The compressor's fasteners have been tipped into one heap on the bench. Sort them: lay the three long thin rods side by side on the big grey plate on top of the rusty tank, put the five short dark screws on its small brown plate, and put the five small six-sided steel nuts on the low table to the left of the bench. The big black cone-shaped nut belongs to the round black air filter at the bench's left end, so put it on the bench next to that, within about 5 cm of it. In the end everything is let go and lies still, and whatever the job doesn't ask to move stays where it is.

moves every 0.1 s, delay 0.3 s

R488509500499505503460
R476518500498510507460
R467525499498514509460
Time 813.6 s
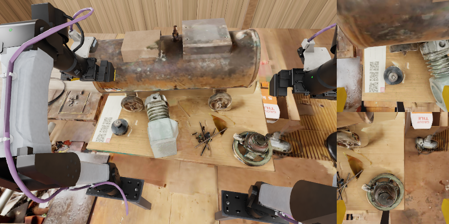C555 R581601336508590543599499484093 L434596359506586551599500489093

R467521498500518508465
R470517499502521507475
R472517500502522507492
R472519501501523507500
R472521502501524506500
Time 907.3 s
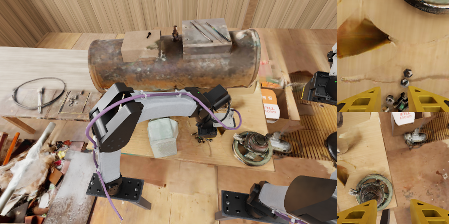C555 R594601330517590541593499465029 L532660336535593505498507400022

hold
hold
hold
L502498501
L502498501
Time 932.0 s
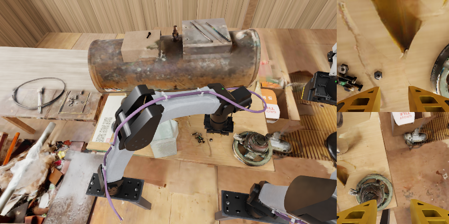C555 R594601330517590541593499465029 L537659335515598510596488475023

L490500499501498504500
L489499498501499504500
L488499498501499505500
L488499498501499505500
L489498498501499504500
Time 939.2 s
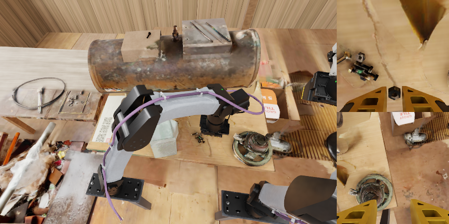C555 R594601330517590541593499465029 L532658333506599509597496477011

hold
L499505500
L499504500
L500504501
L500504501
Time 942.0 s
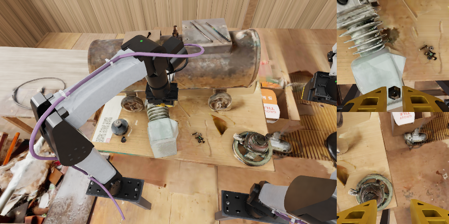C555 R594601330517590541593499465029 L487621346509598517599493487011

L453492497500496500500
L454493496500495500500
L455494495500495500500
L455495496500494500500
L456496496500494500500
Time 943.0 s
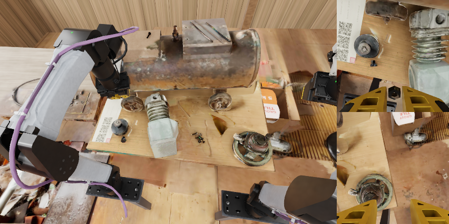C555 R594601330517590541593499465029 L449614352500598522599497514011

L461491503502495499500
L462491507502496499500
L462494510501497499500
L463497513500498499500
L463498514500499499500
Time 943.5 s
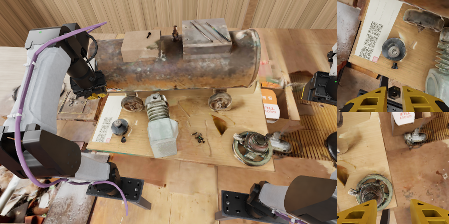C555 R594601330517590541593499465029 L429612353494598521595499530011

L464500516500500499500
L464501517500501498500
L464503517500501498500
L464506519499503498500
L466510520499504497500
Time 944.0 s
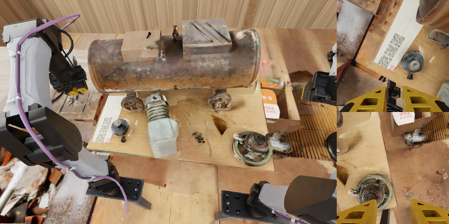C555 R594601330517590541593499465029 L411611358490598519592502539011

L467512521499505497500
L468516521499506496500
L469518523499507496500
L471521524499507496500
L474525525499508496500
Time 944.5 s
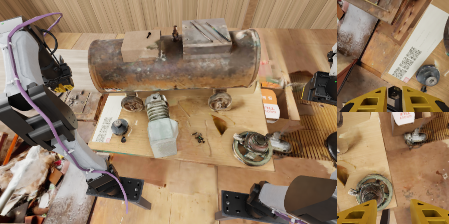C555 R594601330517590541593499465029 L395615365489598514591504541011

L476527525500509496500
L476528526501509496500
L476529528503509497500
L476531530504509497500
L477532531504509498500
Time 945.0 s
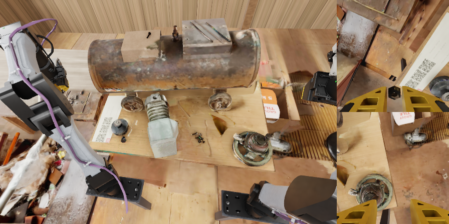C555 R594601330517590541593499465029 L383624373492599508593505536011

L478533533505509498500
L480535533505509498500
L481536532506509498500
L482538532506510499500
L482539532506510499500
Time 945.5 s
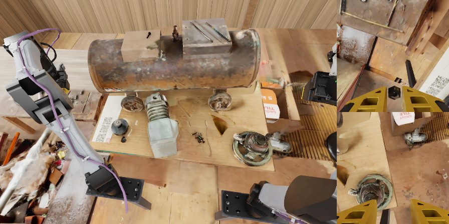C555 R594601330517590541593499465029 L376636380493600506596505529011

L483539532507510499500
L484540532507509499500
L486541530507510499500
L487542530507510499500
L489544529506510499500
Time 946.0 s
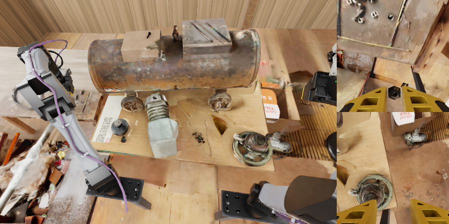C555 R594601330517590541593499465029 L369652390494600506598505519011

L491544528506509499500
L493542525506509498500
L497532521506508498500
L499526517505507498500
L501522514504505497500
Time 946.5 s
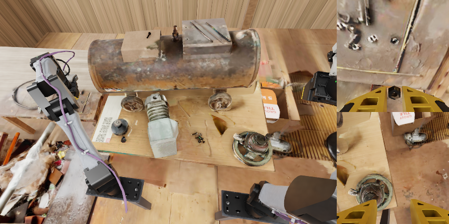C555 R594601330517590541593499465029 L365669397494600507599505510011

L501523512504504497500
L502523510503504496500
L504521507502504496500
L505520506502503495500
L505518506502503496500
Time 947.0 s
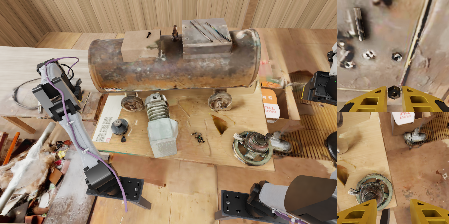C555 R594601330517590541593499465029 L364677399494600507600505507011

L504515506503503496500
L504515506503503496500
L504515505502503496500
L505517504502503495500
L506518504501503495500
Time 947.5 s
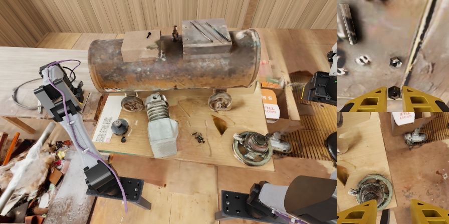C555 R594601330517590541593499465029 L364680399495600506600504506011

L505515505502502495500
L505512506503502496500
L505509505503502496500
L505508505503502496500
L505508505503502496500
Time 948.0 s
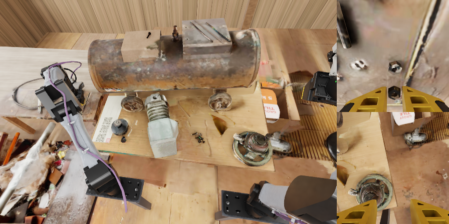C555 R594601330517590541593499465029 L364683399496600505600504506011

L505507505503502496500
L505507504502502496500
L504507502501502497500
L503507501
L501504500
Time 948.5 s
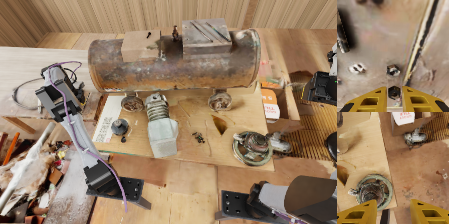C555 R594601330517590541593499465029 L365683400498600507600502505011

hold
hold
hold
L500500500500500500514
L500499500500500500509
